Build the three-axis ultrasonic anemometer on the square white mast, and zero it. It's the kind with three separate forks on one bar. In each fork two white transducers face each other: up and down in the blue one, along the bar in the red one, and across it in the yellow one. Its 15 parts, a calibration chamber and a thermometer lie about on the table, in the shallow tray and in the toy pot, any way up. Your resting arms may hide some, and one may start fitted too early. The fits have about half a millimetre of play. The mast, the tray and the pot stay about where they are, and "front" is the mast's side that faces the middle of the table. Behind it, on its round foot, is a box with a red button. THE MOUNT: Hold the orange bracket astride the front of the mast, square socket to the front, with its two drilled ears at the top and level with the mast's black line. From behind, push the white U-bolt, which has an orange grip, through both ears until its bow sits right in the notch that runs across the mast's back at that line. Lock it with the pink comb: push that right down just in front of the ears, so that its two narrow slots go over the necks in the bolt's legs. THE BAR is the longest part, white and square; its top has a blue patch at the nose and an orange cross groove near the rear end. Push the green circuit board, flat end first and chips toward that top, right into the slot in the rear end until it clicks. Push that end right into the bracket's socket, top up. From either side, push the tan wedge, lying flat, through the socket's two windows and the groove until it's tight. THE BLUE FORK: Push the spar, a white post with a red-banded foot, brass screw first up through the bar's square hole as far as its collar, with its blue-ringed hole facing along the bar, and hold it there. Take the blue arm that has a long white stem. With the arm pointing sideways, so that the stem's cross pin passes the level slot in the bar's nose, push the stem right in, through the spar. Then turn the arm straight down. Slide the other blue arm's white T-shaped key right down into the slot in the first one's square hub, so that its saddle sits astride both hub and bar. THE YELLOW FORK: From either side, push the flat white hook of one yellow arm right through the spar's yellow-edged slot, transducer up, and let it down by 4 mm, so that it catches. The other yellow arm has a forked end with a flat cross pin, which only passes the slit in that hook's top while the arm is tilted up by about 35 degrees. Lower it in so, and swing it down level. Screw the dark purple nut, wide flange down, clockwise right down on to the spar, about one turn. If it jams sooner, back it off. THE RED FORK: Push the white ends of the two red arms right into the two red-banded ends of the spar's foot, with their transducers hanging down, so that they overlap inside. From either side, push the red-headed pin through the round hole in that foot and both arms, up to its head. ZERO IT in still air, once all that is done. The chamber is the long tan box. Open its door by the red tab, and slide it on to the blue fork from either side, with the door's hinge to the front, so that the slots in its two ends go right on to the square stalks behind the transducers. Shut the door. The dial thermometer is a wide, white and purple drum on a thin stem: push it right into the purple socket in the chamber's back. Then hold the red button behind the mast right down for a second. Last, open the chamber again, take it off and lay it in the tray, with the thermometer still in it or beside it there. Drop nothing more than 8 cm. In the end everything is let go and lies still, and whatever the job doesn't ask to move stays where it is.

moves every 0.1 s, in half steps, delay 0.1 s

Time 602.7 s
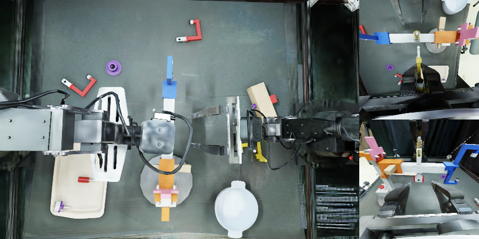C585 R513635255402518499498498600057 L482621253524597497495498400009

L516492507
L514494507
L512492507
L512492507
L512492507
L512492507
L512492507
L512492507
L512492507
L512490507
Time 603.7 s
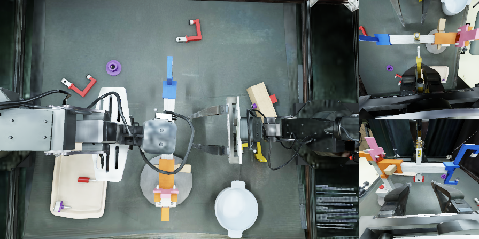C585 R513635255402518499498498600057 L483620253525597497495498400009

L510494503
L508496504
L508496504
L508496506
L508496506
L508496506
L508496504
L506496506
L506496504
L508496504
L506498506
L508496506
L506496504
L506496504
L506496504
L506496504
L506496504
L506498504
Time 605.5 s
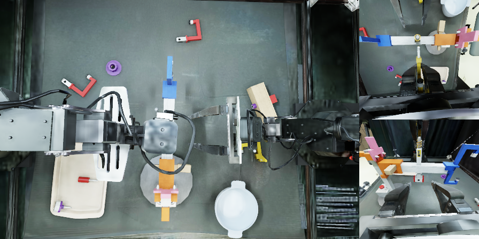C585 R513635255402518499498498600057 L484620254526597497496498400009

L506498502
L506496504
L504498504
L502498502
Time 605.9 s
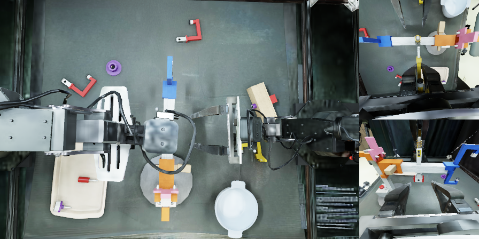C585 R513635255402518499498498600057 L484620254526596498496499400009

L502498504
L502498502
L506500504502502500492
L510500507
L512502505
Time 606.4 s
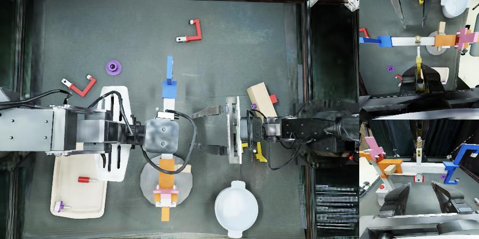C585 R513635255402518499498498600057 L484620254526596498496499400009

L510500505
L506500506
L504498506
L502498504
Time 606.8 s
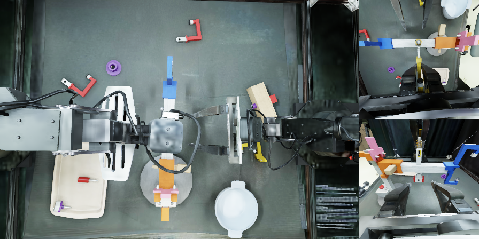C585 R513635255402518499498498600057 L486620254526596498496499400009

L500498506
L502500504
hold
hold
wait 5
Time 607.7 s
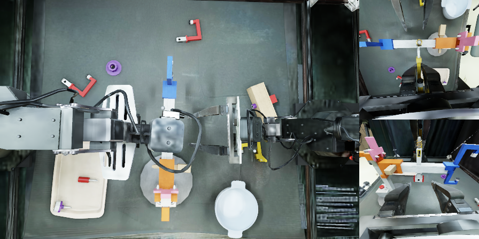C585 R513635255402518499498498600057 L486620254526596498495499400009

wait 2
L502500500
L504500500
L504500500
L506500498
L506500498
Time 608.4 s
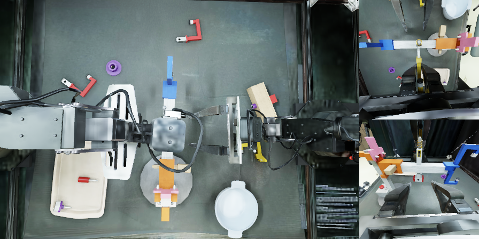C585 R513635255402518499498498600057 L487620255526596498495499400009

L506500498
L506500498
L506500498
L506500498
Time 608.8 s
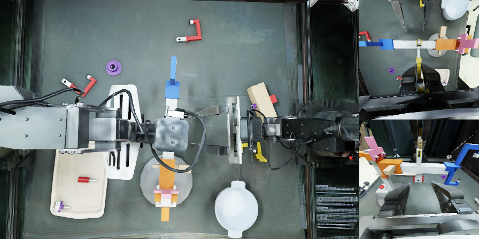C585 R513635255402518499498498600057 L488620255526597498495499400009

hold
hold
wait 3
L500498500498504500492
L500496498496508502492
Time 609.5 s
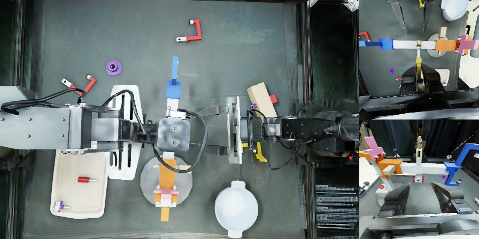C585 R513635255402518499498498600057 L488620254526597498495499400009

L498496498496506502492
L498496498
L500498498
L502498500
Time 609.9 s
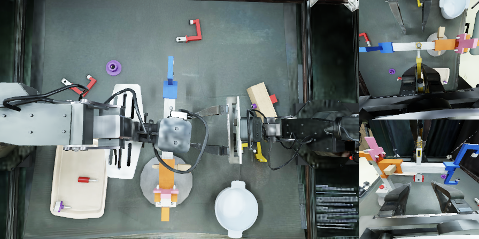C585 R513635255402518499498498600057 L488620254525597496492498400009

L504498502
hold
L502496502
L502496498
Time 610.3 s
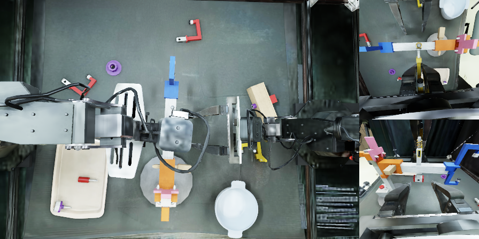C585 R513635255402518499498498600057 L489620255525597496492498400009

L502498498
L504500496
L504498498
L504498498
L502498498
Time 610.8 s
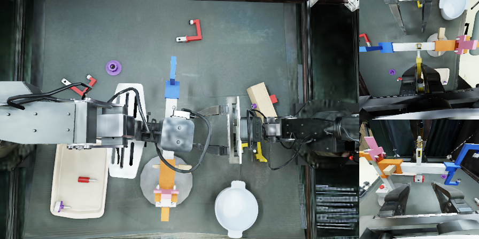C585 R513635255402518499498498600057 L489620255525597496492498400009

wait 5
L502498500
L502498500500502502492
L504498502
L506496502500502504492
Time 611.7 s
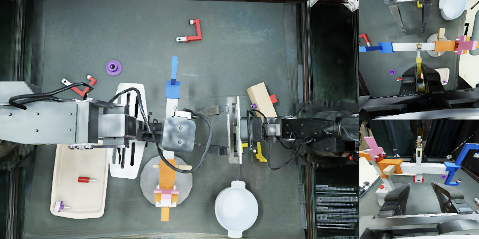C585 R513635255402518499498498600057 L490620254525597496492498400009

L508500500502500504492
L510498497502498502492
L512500497500496500492
L512500499500496498492
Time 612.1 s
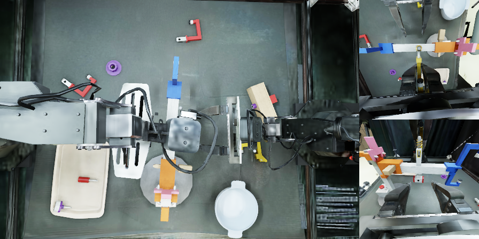C585 R513635255402518499498498600057 L491619254523597496492498400009

L512500499500498496492
L514502497500500494492
L514500499
L514502501502502498492
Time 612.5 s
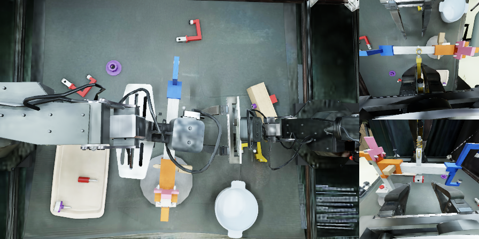C585 R513635255402518499498498600057 L493620254525597496492498400009

L510500499502504502492
L508498502
L506498500500500502492
L508498496
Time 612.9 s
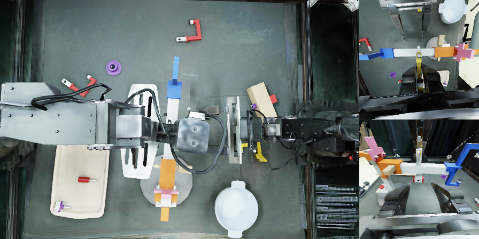C585 R513635255402518499498498600057 L495620254525597496491498400009

L506498496
L502498498500496500492
hold
L500498498500500498492
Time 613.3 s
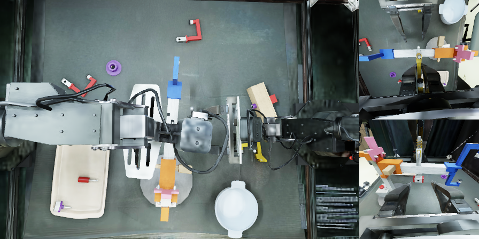C585 R513635255402518499498498600057 L495620254524597496492497400009

hold
L502496498
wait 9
L500500500
L500504498
L500504500
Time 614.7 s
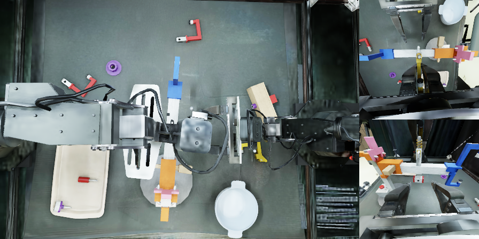C585 R513635255402518499498498600057 L496620254525597496492498400009

L500506500
L500508500
L500510500500502502492
L500510500
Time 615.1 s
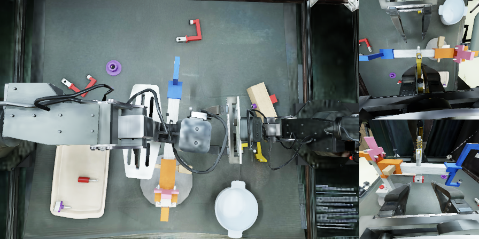C585 R513635255402518499498498600057 L496620254525597496492498400009

L498512500
L500512498
L500512498
L500508498
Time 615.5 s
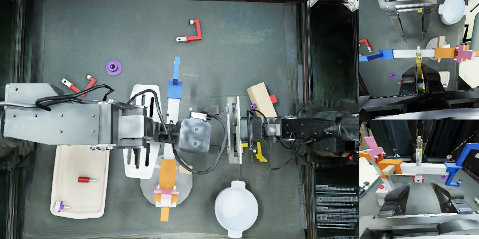C585 R513635255402518499498498600057 L496621254525597496491498400009

L500508500
L500508500
L500508498
L500508498
L500508498
L500508498
L500508500
L500508498
L498508500
L498508500
L500506502
L500506502
L500506500
L500506500
L498508500
L500506500
L500504500
L500500500500500500492
L500500500500500500520
L500500500500500500520
L498500500500500500515
L496502500
